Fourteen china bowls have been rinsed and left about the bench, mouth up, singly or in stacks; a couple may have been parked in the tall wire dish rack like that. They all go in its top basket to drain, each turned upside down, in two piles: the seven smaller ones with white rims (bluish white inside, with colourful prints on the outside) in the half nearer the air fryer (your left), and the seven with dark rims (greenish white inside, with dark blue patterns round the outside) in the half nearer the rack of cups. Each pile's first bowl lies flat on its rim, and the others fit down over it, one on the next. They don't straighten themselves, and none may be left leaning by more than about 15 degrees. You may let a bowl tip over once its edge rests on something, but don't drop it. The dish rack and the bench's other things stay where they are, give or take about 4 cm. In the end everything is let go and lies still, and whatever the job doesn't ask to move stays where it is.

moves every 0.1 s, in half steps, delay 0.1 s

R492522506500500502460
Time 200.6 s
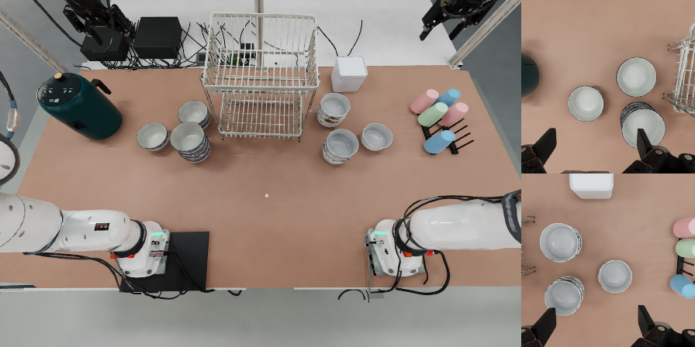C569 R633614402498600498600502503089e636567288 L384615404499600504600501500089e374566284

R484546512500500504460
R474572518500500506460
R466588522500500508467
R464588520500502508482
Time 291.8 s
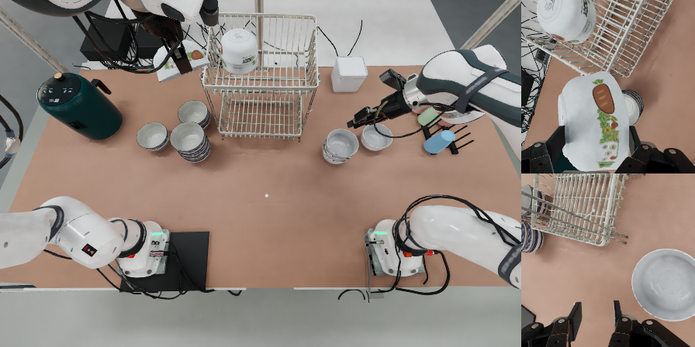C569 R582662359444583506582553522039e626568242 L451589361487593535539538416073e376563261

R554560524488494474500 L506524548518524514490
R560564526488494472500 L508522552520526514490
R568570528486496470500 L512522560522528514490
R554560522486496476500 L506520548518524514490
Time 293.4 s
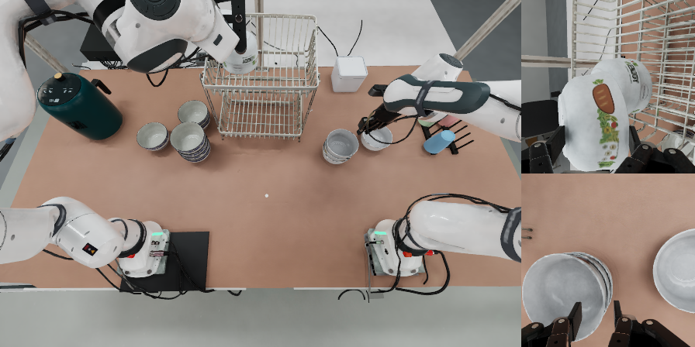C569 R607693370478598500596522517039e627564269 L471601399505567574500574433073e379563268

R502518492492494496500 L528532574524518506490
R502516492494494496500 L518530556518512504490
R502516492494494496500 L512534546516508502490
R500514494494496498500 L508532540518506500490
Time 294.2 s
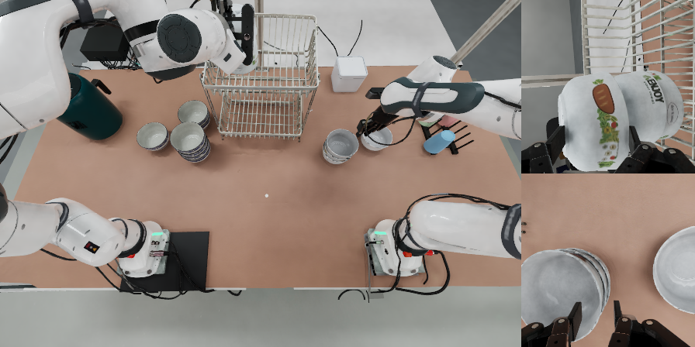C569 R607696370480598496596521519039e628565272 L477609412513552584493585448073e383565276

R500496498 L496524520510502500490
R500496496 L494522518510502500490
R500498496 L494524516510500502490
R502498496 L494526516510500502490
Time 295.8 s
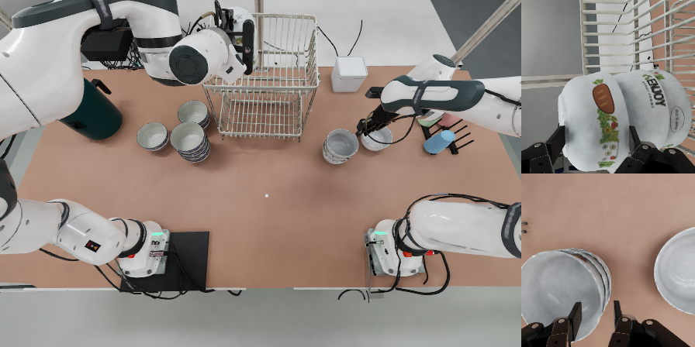C569 R607696370479598495596521519039e628565273 L477614415513546588492589455072e384565278

hold
R500500496
hold
hold
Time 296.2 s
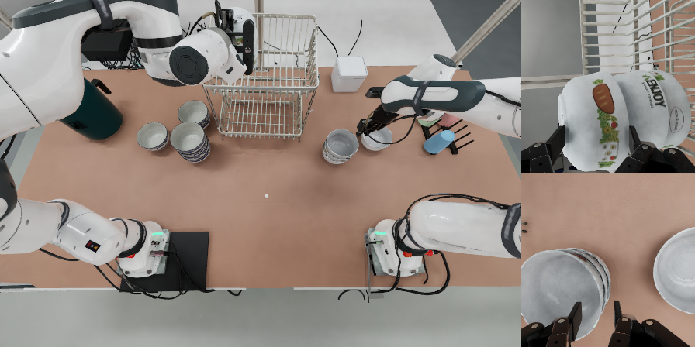C569 R607695370480598496596521519039e628565273 L477614415513546588492589455072e384565278

hold
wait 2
R496510500 L500498500504500498490
R492522500 L500500500506500498490
R490536500 L500504500508500498490
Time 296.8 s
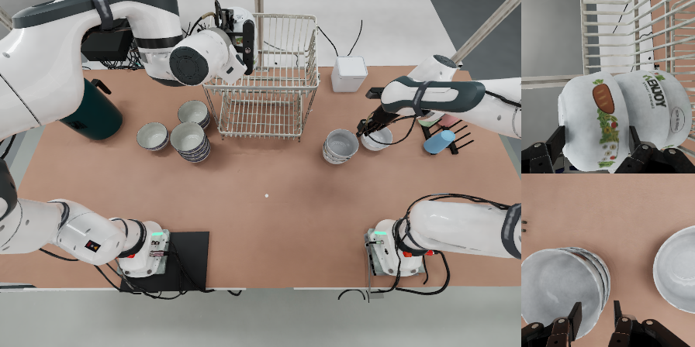C569 R608696369480598495596521519039e628565272 L477613415513545588492589456072e384565278

R486548502 L500510498508500498490
R486544506 L500512496
R484548510 L500518496504502500490
R482548512 L502520496
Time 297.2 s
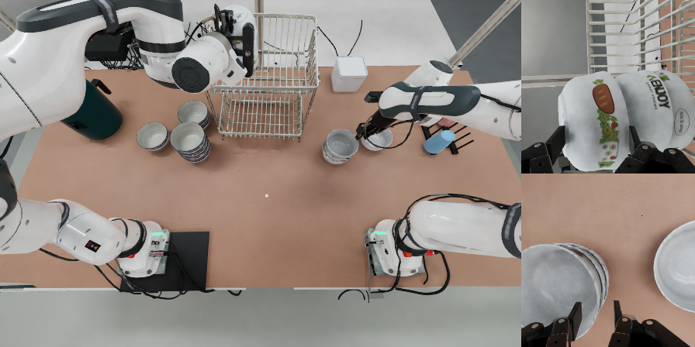C569 R608700367481598496596520519039e628565274 L477614415514540590493591460072e384565278

R484542514 L502518496502502500490
R484538514 L500522496
R484534514 L500524496
R484530514 L502524496
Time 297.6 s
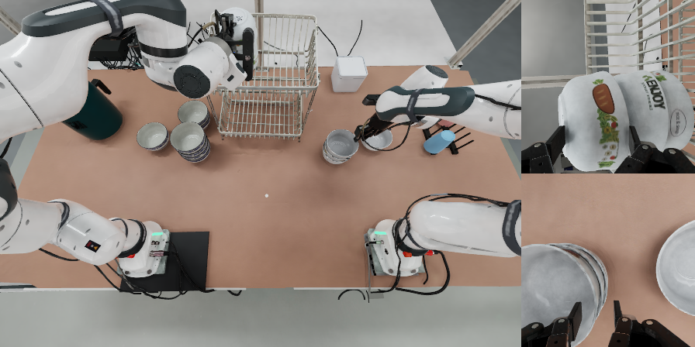C569 R608703367480598496596520519039e629565276 L477615415514539591493592461072e384565278

R484526514 L502526496
R486522512 L502526496
R486520512 L502520496
R488518512 L500518496
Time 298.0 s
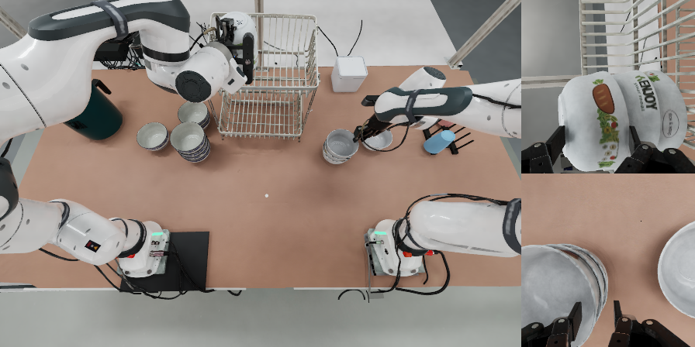C569 R607704367480598495596520519039e629565278 L477619414514539591493592461072e384565279

R488518512 L500514494
R488516510 L500512496
R490512508 L500508496
R494506508 L500506496
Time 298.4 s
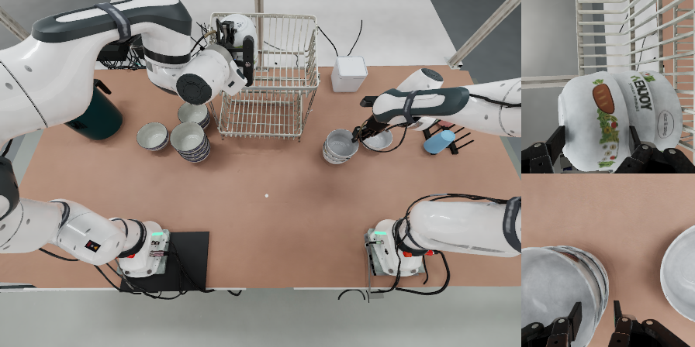C569 R606706368480598496596520519039e630565279 L477620414514539591493592461072e385565279

R496498508 L502506498
R498494508 L502506498
R500492506 L500506498
R500494502 L500504498
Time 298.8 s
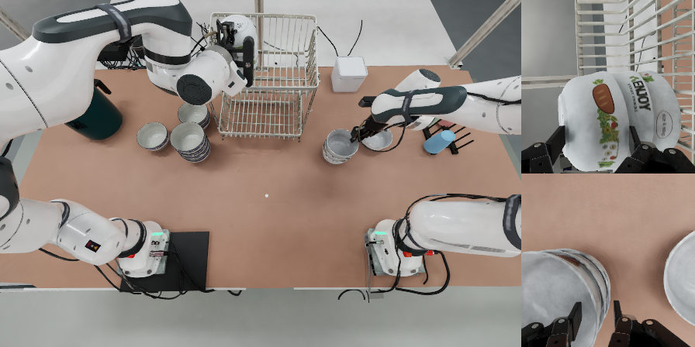C569 R605707369479598496596521519039e630566281 L477620414514539591493592461072e385565279

R502496498
R502498496
R502498494
R502498494
R502498496
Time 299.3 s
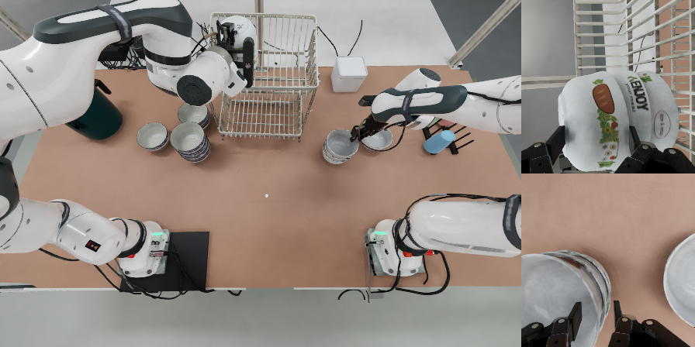C569 R605706369479598496596521519039e630566281 L477621414514540591493592461072e385565279

R502498496
hold
hold
hold
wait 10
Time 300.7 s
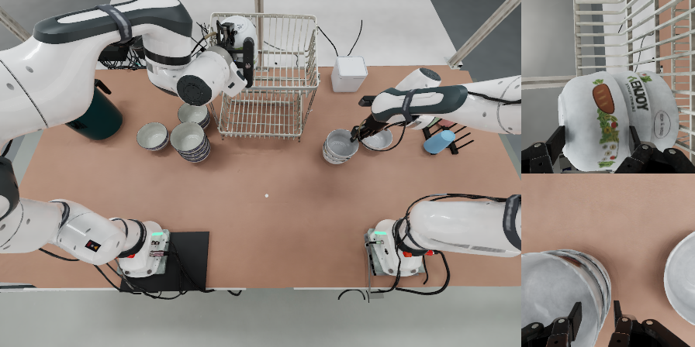C569 R605706369479598496596521519039e630566281 L477621414514540591493592461072e385565279

hold
hold
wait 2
R502502498500500500460 L500498500502500500517
R502502498500500500460 L500498500502500500517
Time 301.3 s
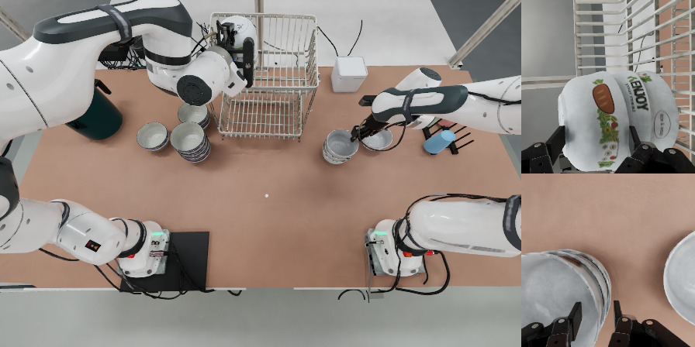C569 R605706369479598496596521519039e630566281 L477621414514540591493592461072e385565279

R502502500500500500461 L500500500500500500517
R502502500500500500476 L500500500500498500512
R500500502500500500491
R500500502 L498506500
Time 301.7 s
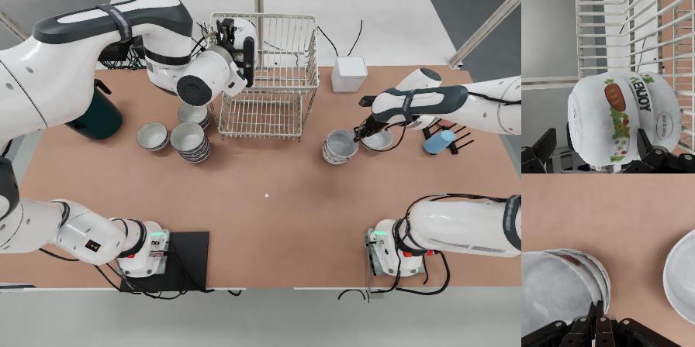C569 R606706369479598495596521519004e630566281 L477620414515539591493592462089e385565279

L496506500
L496506500
L496506500
L496506500
L498506498
L500506498
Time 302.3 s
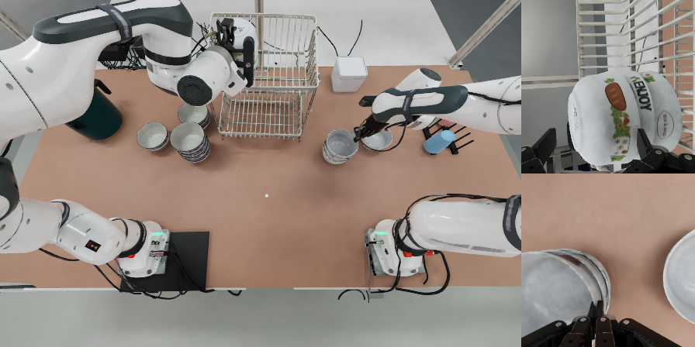C569 R606706369479598495596521519004e630566281 L477620414514539591493592462089e385565279

R500490502 L500506492
R500478502 L498506488
R498452500 L496498478
R496428500 L494490470
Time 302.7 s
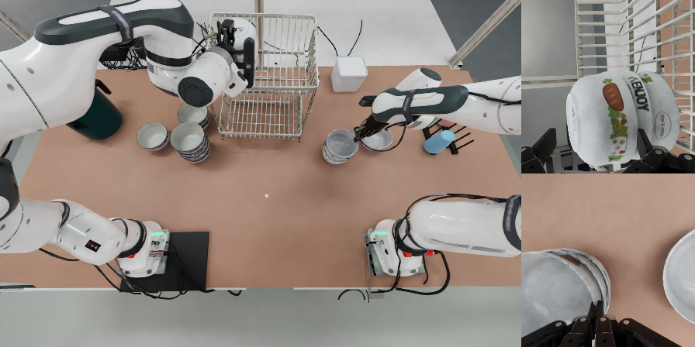C569 R606705369479598495596521519004e630565279 L477621413514539591493592462089e384565278

R478400496502500508496 L490466460
R460382494506500514496 L486444450
R428376484508500526496 L482422440498498498500
R400374476510498536496 L480408432496496498500
